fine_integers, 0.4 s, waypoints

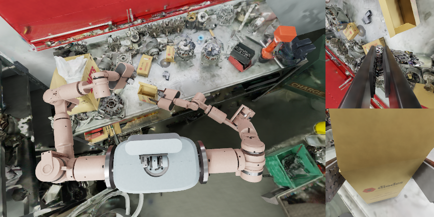R 485 12 103, 48 75 -46, 84 -54 1, 73. L 510 128 323, 44 -31 -84, -60 60 -53, 7. Camera -29 -20 1253, 34 -2 -94, -6 -100 0
48526,1196,10283,-20409,-11264,-12416,7270,51020,12785,32315,-10945,25380,-6871,692

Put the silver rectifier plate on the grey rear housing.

48527,1103,10315,-20435,-11239,-12338,8200,52493,13770,31213,-12816,24007,-7203,0
